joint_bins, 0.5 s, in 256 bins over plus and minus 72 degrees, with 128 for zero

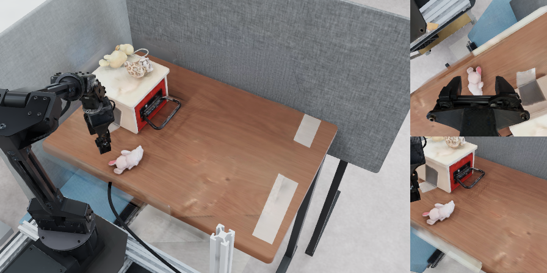R joints 27 -8 44 1 54 55, 191 97 110, -1 1 -100, 48 87 0, 52. Camera -207 -427 835, 55 35 -76, 54 -84 0

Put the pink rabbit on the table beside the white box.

done
